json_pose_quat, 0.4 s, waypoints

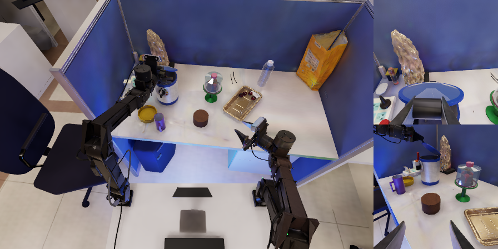R 260 -210 192, 70 70 -13, 70 -71 1, 55. L 535 155 274, 95 -22 -22, -23 -97 0, 32. Camera -172 12 916, 52 1 -85, 1 -100 -1
{"right": {"position": [0.260, -0.210, 0.192], "rotation": [0.249, -0.695, -0.288, -0.610], "gripper": 0.055}, "left": {"position": [0.535, 0.155, 0.274], "rotation": [0.071, 0.777, -0.089, 0.619], "gripper": 0.032}}

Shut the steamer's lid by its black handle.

{"right": {"gripper": 0.056}, "left": {"position": [0.502, 0.163, 0.195], "rotation": [0.066, 0.813, -0.091, 0.572], "gripper": 0.020}}
